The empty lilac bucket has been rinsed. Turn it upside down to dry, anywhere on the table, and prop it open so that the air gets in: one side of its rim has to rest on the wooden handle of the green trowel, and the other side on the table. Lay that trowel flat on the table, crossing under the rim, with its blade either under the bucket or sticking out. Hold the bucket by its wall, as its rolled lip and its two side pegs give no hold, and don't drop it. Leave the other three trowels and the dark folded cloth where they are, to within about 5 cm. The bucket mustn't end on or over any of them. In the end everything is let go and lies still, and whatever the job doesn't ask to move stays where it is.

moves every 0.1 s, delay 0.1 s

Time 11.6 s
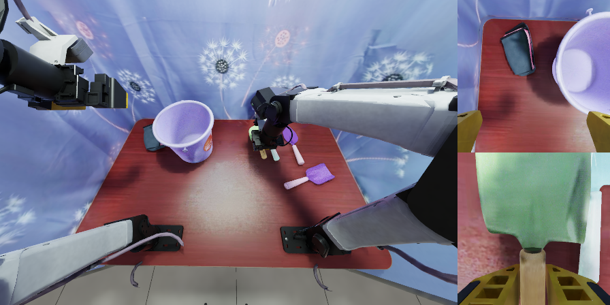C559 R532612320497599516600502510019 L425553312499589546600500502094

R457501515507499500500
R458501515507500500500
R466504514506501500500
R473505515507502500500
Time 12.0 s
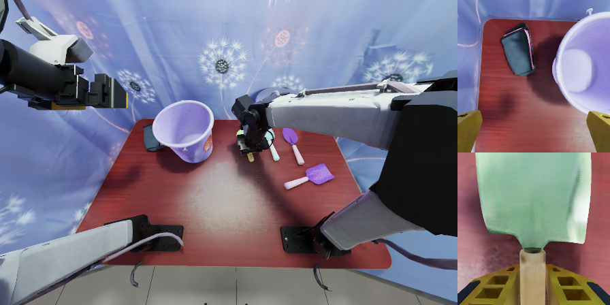C559 R520617319496599516599501515019 L425553312499589546600500502094

R478505515507503500500
R481503515507503500500
R483501513506503500500
R485500513506503500500
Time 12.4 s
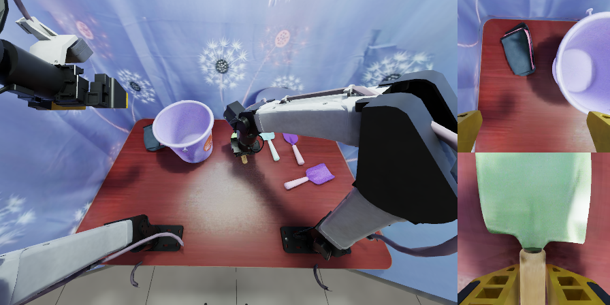C559 R515621319496598517599501515019 L425553312499589546600500502094

R486499513506502500500
R487497513506502500500
R489498513506502500500
R490500512505502500500
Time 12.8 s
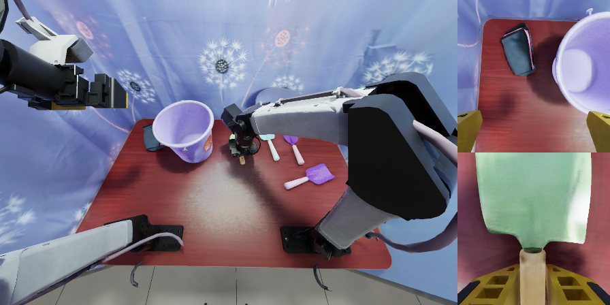C559 R513623320496598518599502514019 L425553312499589546600500502094

R491502511505502499500
R492502510504502499500
R493501508504501499500
R494500507503501499500
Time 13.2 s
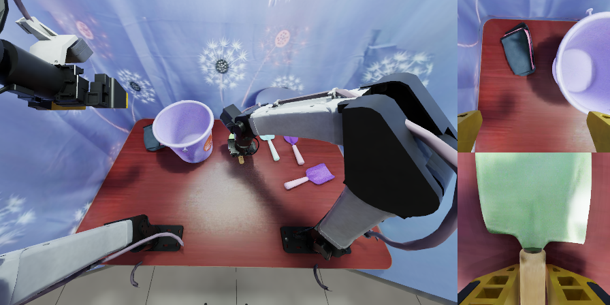C559 R512624321495598520599502514019 L425553312499589546600500502094

R494500507503501499500
R494500507503501499500
R494500507503501499500
R494500507503501499500
R494500507503501499500
R494499506
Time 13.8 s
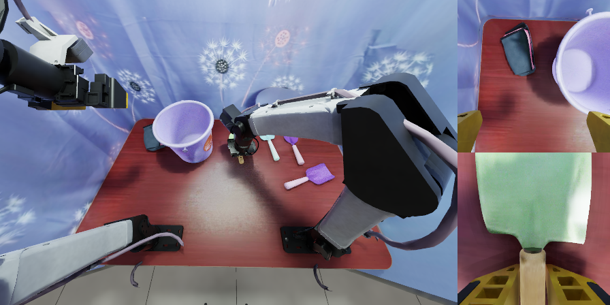C559 R512624321496598520599501514019 L425553312499589546600500502094

R495499505
R496499505
R496499505
R498499502500500500539
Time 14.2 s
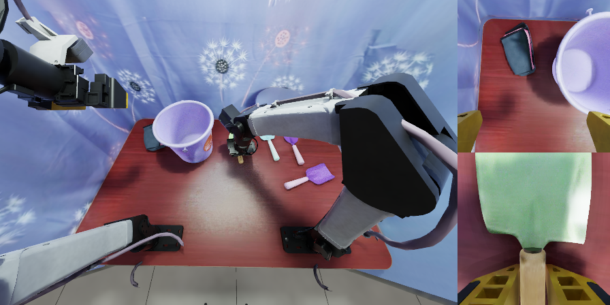C559 R512624321496598521599501514019 L425553312499589546600500502094

R500500500500500500539
R500488499500500500530
R500476499499500501510
R500456504503495505518
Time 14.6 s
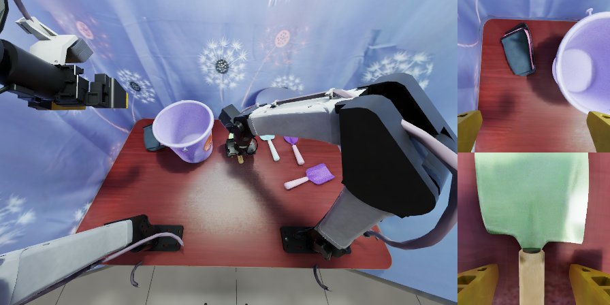C559 R513624321498598520599499514063 L425553312499589546600500502094

R496437512509490511514
R493441515511490512507
R495456514509493509500
R497477508505496505500
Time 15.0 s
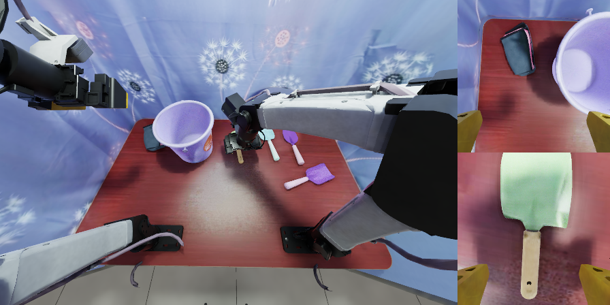C559 R513613321492597522598504520079 L425553312499589546600500502094

R498485505503498503500
R498485506503499503500
R499485506503499503500
R499485506503499503500
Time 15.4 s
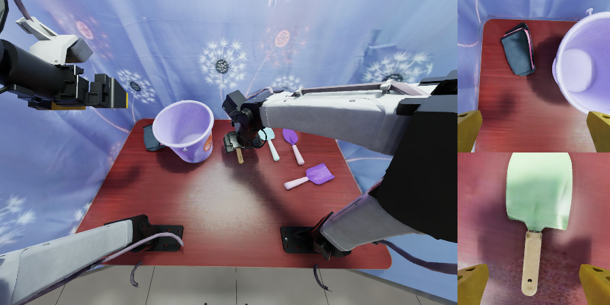C559 R512612321490597523597504522079 L425553312499589546600500502094

R499485506503499503500
R499485506503500503500
R499485506503500503500
R499485506503500503500
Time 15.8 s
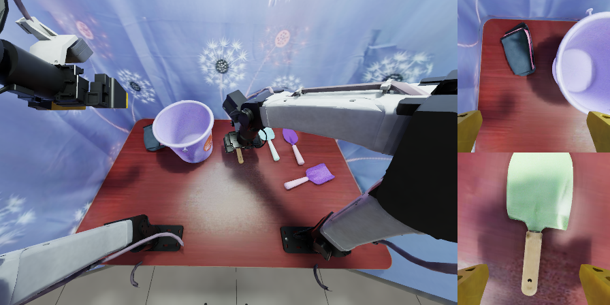C559 R512612321490597523597505523079 L425553312499589546600500502094

R498485506503500503500
R498485506503500503500
R498485506504500503500
R499485506504500502500
R499485506503500502500
R498485506503500503500
R498485506503500503500
R498486506504500503500
R498486506504500502500
R499486506504500502500
R498486506504500503500
R498486505503500503500
R498486505503500503500
R498486506503500503500
R495486510505497505506 L499510499502501499500
R492486514506495507506 L498520498503503498500
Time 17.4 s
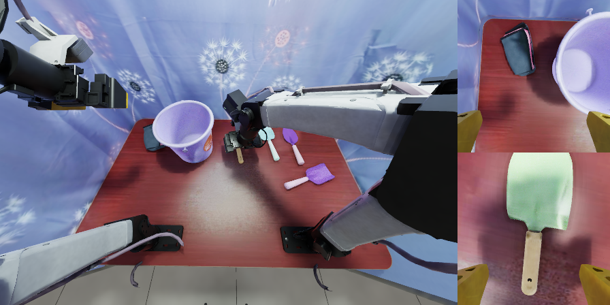C559 R512612321490597522597505523081 L425554312499589546600500502094

R489486516508489512510 L498524496506506496500
R489487515509485515507 L500521495510510495500
R490490510509481516505 L503519495513513495500
R490492504508479515500 L506519496513515494500
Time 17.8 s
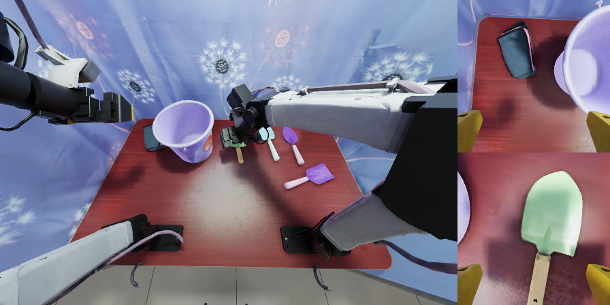C559 R509610328475592530594515532092 L423563312503586551600497500094

R489492502508477515500 L508519496513516494500
R488491502509477515500 L509519497514516494500
R488491502510477516500 L511518497514516494500
R488490501510476516500 L512516496515517494500
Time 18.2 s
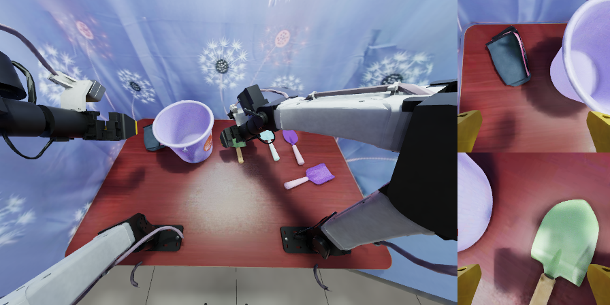C559 R506610331456584531582525551093 L423572311513579560599492490094

R489491499510476516500 L512515496515517494500
R488492499510476516500 L513515496516517495500
R489496498510476515500 L514515497517517495500
R489500497509476515500 L514515496517516495500
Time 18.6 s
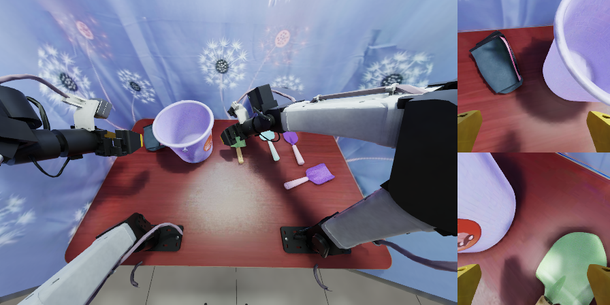C559 R503606335436570531565529570093 L424580309525570567597488477094

R490504495509476514500 L514514496518516495500
R490504494509476515500 L514513497518516495500
R490502493510476515500 L515513498518516496500
R490502492510477515500 L515513499519516496500
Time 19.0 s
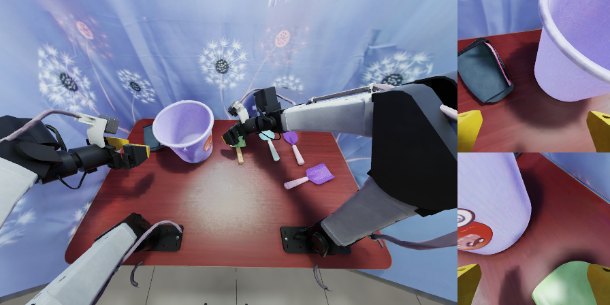C559 R500606337421557524545527585093 L427588308536559572592487464094

R489500492511477516500 L514515499518515495500
R489499493511477517500 L514515500518515494500
R490498493511478517500 L515514501518514494500
R489494496512478518500 L515513501518514494500
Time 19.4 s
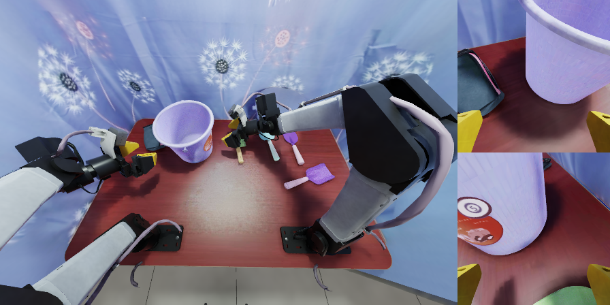C559 R497608337410542512523522595093 L430596309548546575587490451094

R488489498514479518500 L515511502517513494500
R488488498515479519500 L514511503517513494500
R492490496510485514500 L512504501513510495500
R493493495506488510500 L513502501509508495500
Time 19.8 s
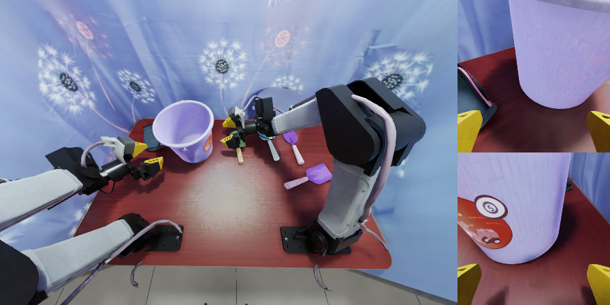C559 R493607337403526499502511599093 L432602311557534575581495441094

R492493497504491508500 L512500504509506496500
R490494499504493507500 L514503504506505495500
R490496498502494505500 L514505501501504492500
R491497497500495504500 L513504500499504492500
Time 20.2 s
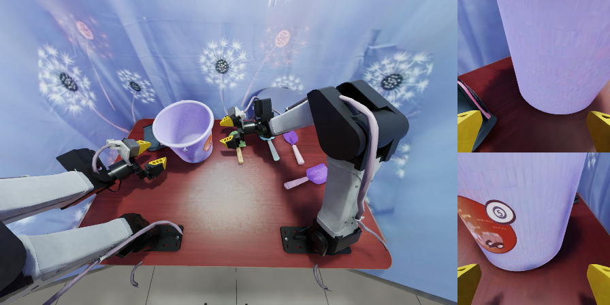C559 R491606337402519494495504600093 L434604313560527576578504437094

R490497497500495504500 L511503501499504493500
R489498496500495504500 L511503501500504494500
R489499497499495503500 L511504501501504495500
R491499497498495502500 L510503499500503495500
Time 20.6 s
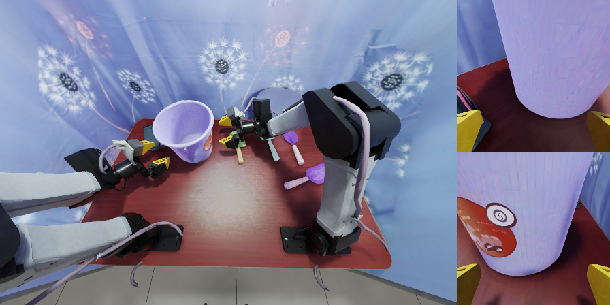C559 R490606337402516492492501600093 L436605315562525575577503436094

R492498497498496502500 L508501497498503494500
R494498497498497502500 L506499497499502495500
R495499497498497502500 L505498498500503497500
R495500496498497501500 L506498497500503497500
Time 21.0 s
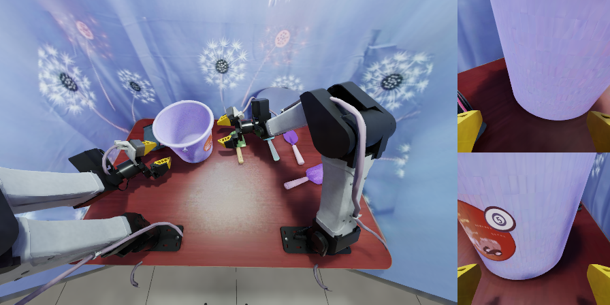C559 R489606337402515491491501600093 L436606315562524575577500436094

R495501496498497501500 L505498497500503497500
R495501496498497501500 L505497498501503498500
R496501496498497501500 L505497498502503498500
R496500496498497501500 L505497498502503498500
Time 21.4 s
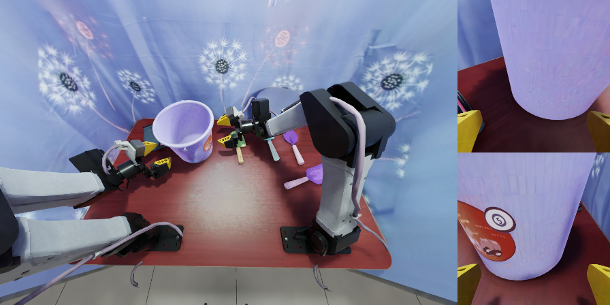C559 R489606337402515491491501600093 L437607315562524574577499436094

R496500496498497501500 L505497498501503498500
R496500496498497501500 L505498498501503498500
R495501497498497501500 L505497498501503498500
R495500497498497501500 L505497498501503498500
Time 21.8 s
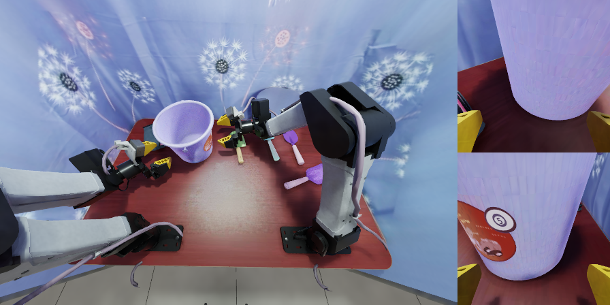C559 R489606337402515490491501600093 L437607315562524574577499436094

R496500498 L505497498501503498500
R497499498 L505497498501503498500
R497499498 L505497498501503498500
R497499499 L505497498501503498500
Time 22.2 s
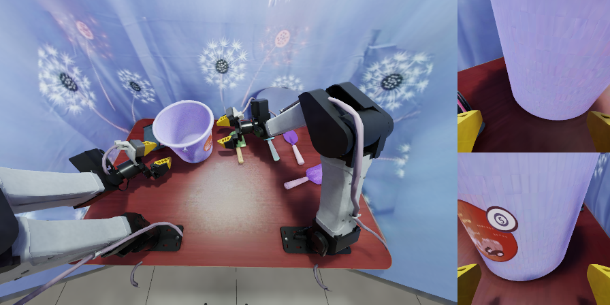C559 R488606336402514490490501599093 L437607315563524574577499436094

R497499499 L504497499501502498500
R497499499 L503498499
R497499499
R497499499
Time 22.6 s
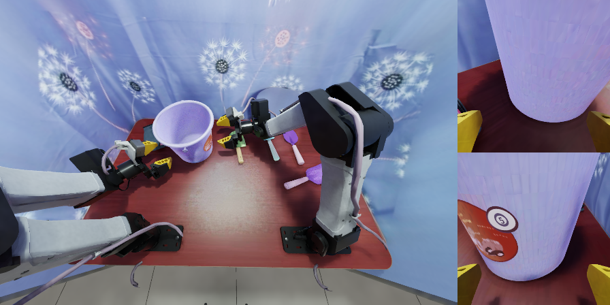C559 R488606336402514489490502599093 L438606314564523573576499434094

R497499499
R497500499
R498501499
hold
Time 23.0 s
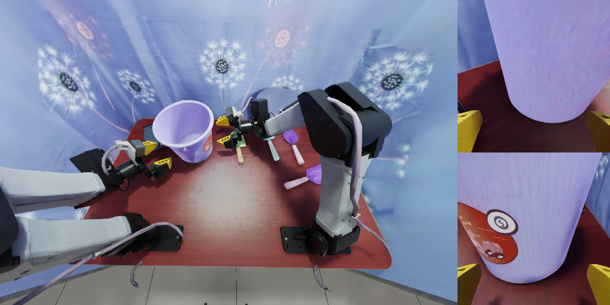C559 R488606336402514488489502599093 L438606314564522573575498434094

hold
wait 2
R492500496500497500500 L509500504500506500500
R485499493500495500500 L519499508500511500500
R479499491501493500500 L524498514501514501500
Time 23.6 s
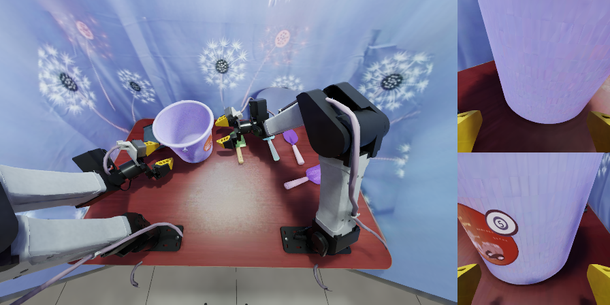C559 R486606336402514486487504599093 L441607314567522570573496432094

R479500491502493500500 L521495518503513502500
R486500495503495501500 L512495515504509502500
R490498492503495502500 L507492509504506501500
R493497490502495502500 L504490506505504500500
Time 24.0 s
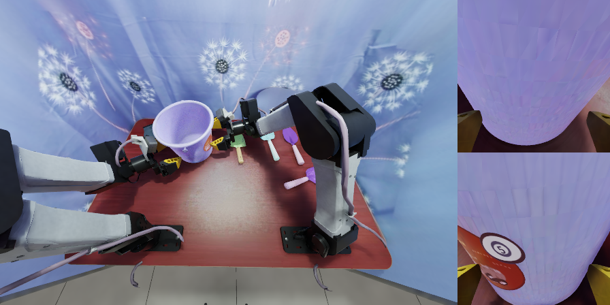C559 R480606333403514479480506598093 L448607317577522560563494422094

R492496488502494502500 L505489504505505499500
R490495485502493503500 L507489503505506498500
R489495482502492503500 L509488501505507498500
R488495480502491504500 L510487500505507497500
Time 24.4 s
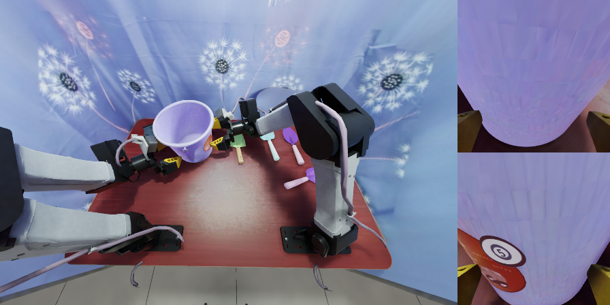C559 R480606333403514479479506598093 L448607317577522560563495422094

R486494477502490504500 L512486500505508497500
R485494475501489504500 L513486498505509496500
R484493473501488505500 L515487497505510496500
R484493473501488505495 L515487497505510496495
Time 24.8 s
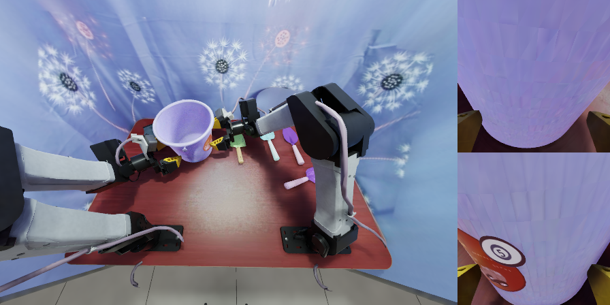C559 R480606333403514479480506598093 L448607318576522561563495422094

R484494473501488505495 L514487497505510496495
R484493472501488504495 L515487496505510496495
R484493472501488504495 L515487496505510496495
R484493473501488504495 L515487495505510496495
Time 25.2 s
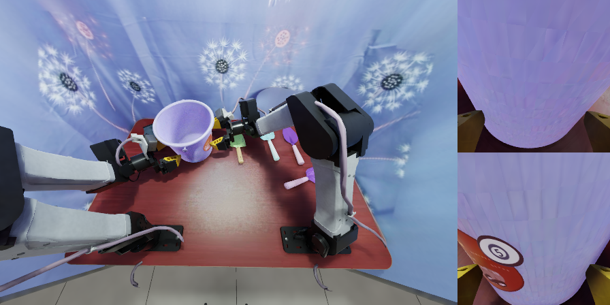C559 R480606333403514479479505598090 L448607318576522561564495423088

R484493473501488504495 L516486495505511496495
R484493473501488504495 L516486495506511496495
R483493473502488505495 L516486495506511496495
R483493473502489505508 L516486495506511496500
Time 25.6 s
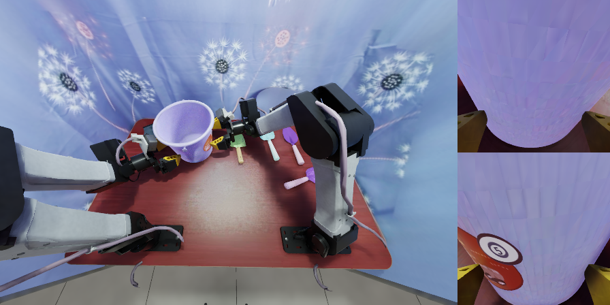C559 R480606333403514478479506598088 L448607318576522561564495423084

R482493473501489504500 L516486495506511496500
R483493472501489504500 L516486495506511496500
R483494471501489504500 L516486494505511496500
R483494471500489503500 L516486494505511496500
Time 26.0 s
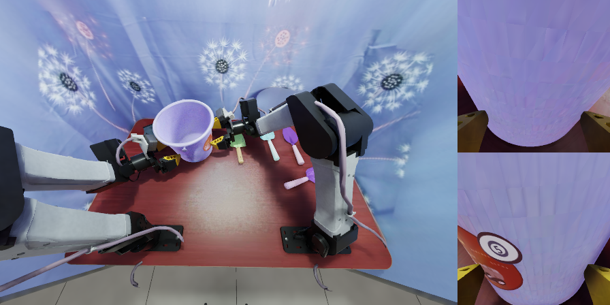C559 R480606333403513479479504598087 L448607318576523562564495423083

R483495471500489503500 L516486495506511496500
R483495472500489503500 L516484495507511496500
R483495472501489503500 L516484495507511496500
R484483469500489503500 L518474493506512494500
R485471466499488504500 L520463490506513492500
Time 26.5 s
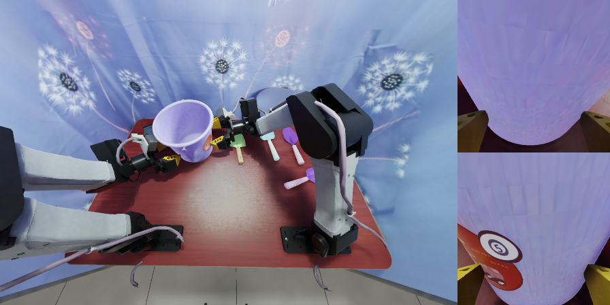C559 R480606333403513478479505598087 L448607318576523561564494423082

R490455464492490502500 L523449490501514488500
R495443464486492500500 L526440490496515484500
R498440464483494499500 L528439491493516481500
R499444464482494499500 L528444491491516480500
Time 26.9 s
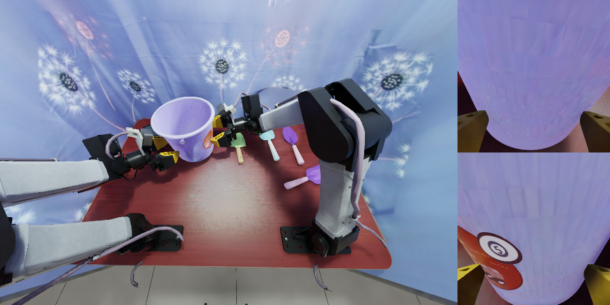C559 R482598331403514478481518596087 L450599317578522559562482424082

R500453463478494498500 L528450489488515480500
R500459462477494498500 L528452489486515481500
R501461462477495498500 L527452489486514483500
R502462462477495499500 L527451490488514483500
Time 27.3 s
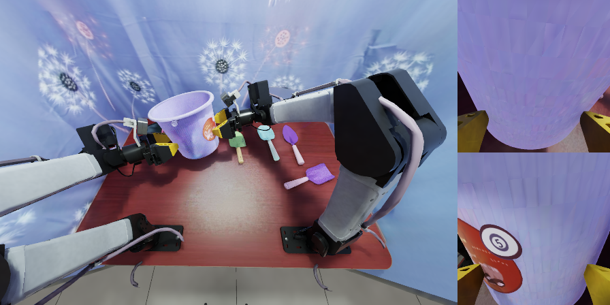C559 R487588330403515481489542590087 L454591316583520552555455429082

R502463462478495499500 L527451490489513484500
R502466461476495499500 L527452490486512485500
R503468461475495500500 L526454490485512486500
R503470461475495500500 L526455490486512486500
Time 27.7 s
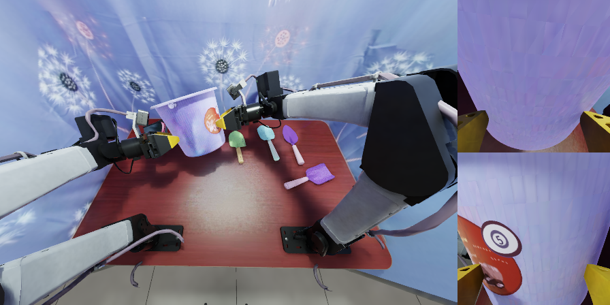C559 R492580327403517485499562578087 L459584314588519544545434440082

R503472461475495500500 L525458490486511487500
R503471461476495501500 L525459489485511487500
R503472462476495502500 L525460490485511488500
R504473463476496503500 L525462490484511489500
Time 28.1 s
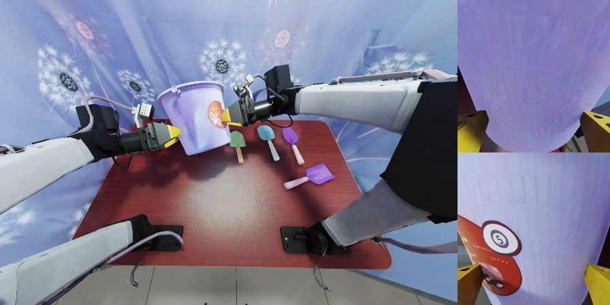C559 R497576325403520488509581558087 L464579313591520537536417457082

R504474464476496504500 L525465490484511489500
R504475464476496504500 L525467490484511489500
R504478464475496504500 L525471490482511489500
R504479465476497504500 L524473490481511489500
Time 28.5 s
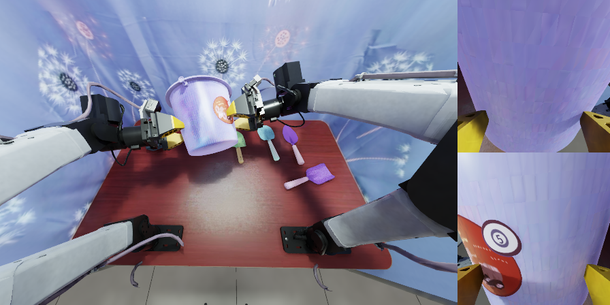C559 R502573321403522491517592534087 L469575311593522530529407477082

R504479466477497505500 L524474491482511490500
R505479466477497505500 L524474492482510490500
R505479467478498506500 L523476492482510490500
R504480469479498507500 L523477492481509491500
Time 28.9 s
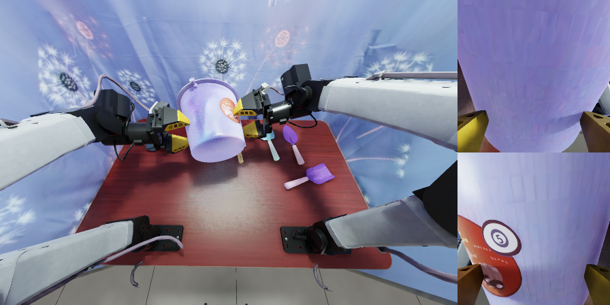C559 R508573318403524492523597506087 L474574309595523520524403502082

R504480469478499507500 L523479492481509491500
R505481470478500508500 L523480491481509491500
R505481470478500508500 L523482491480508491500
R505481471477501508500 L523482491480508492500
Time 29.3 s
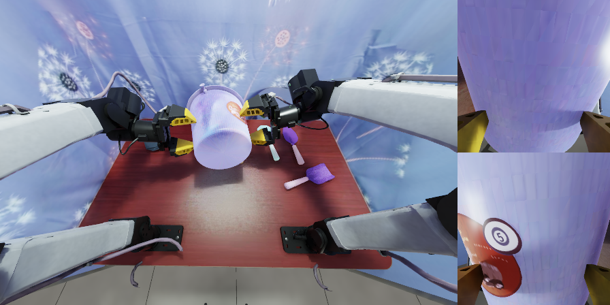C559 R513574314404526494526594480087 L478574307596524510521405525082

R505481472478501509500 L522483491478508492500
R505482474478502509500 L522484491478508493500
R506483475479503509500 L522485492479507493500
R506482476480504510500 L522485492479507494500
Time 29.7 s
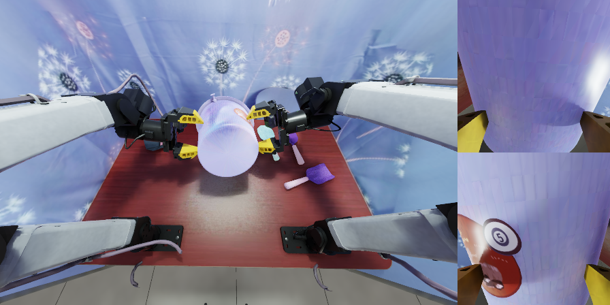C559 R517575309404527495526584453087 L483575305597524500521415548082

R506482477480505510500 L522486491477506495500
R506483478479505509500 L522487492477506495500
R506484478479505509500 L522488491476506496500
R506485480480506509500 L522488492476506497500
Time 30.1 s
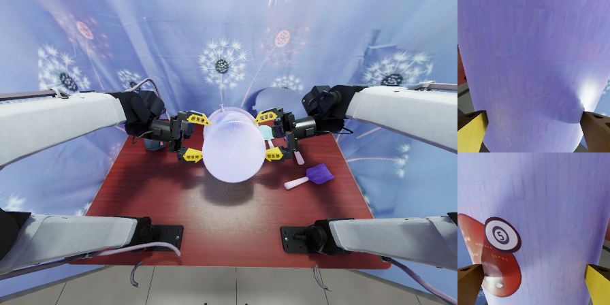C559 R522576305404529497523569432087 L487576303597524491523429566082

R506486482481507509500 L522489492477505498500
R506487483481508508500 L522489492477505498500
R505489484480508507500 L521490492475505499500
R504490485480508507500 L521491493475505500500
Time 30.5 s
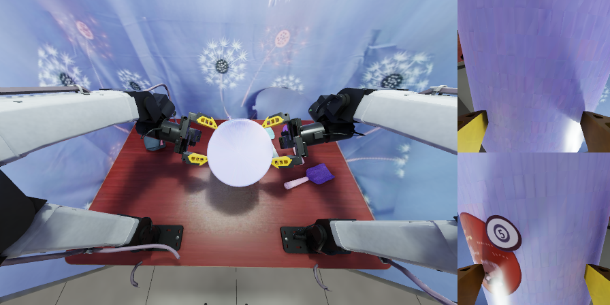C559 R527578300405531498518550415087 L491578301596523482528449581082

R504493486480509506500 L521493493476505500500
R504495486479509506500 L522494493477505501500
R502496488483508506500 L520496494481504500500
R499497491488506507500 L517496495486503498500
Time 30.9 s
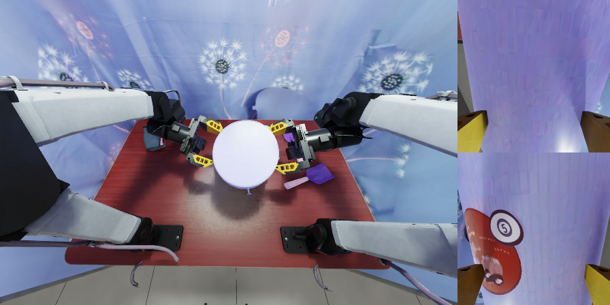C559 R530580296406535498512528405087 L495581299594523473533473590082

R497496494492505508500 L514495496490502497500
R496495495494504509500 L514494496491502496500
R495495495494504509500 L513494496492502496500
R495496495494504509500 L513495496492502496500
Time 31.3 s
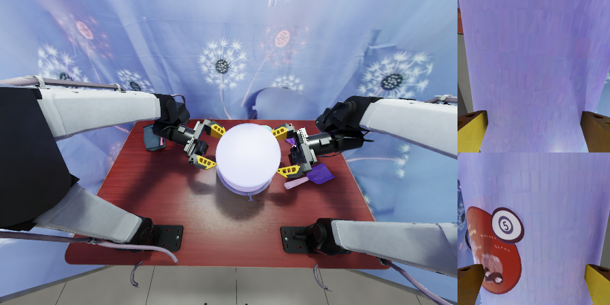C559 R532583295407537498510520403087 L497584298592524470535483592082

R495497496493505509508 L513495496492502495500
R495496497494505510500 L512493496493502495500
R494494498496504510500 L512490497494501494500
R493492499498504510508 L511488498497501493500
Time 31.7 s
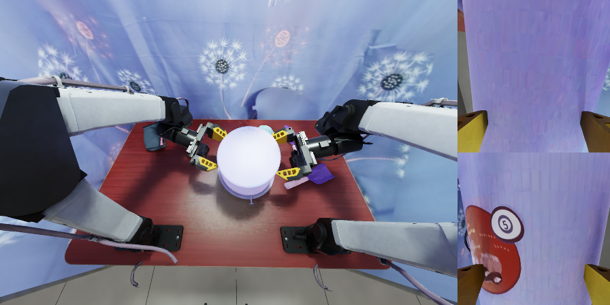C559 R532585294408538497509515402086 L497586298591525468536488593082

R493490500498504510500 L510486497496501493500
R493490499498504510500 L511486497497501493500
R493489500499504510508 L511485498498501492500
R493489500499504510500 L511485497497501492500
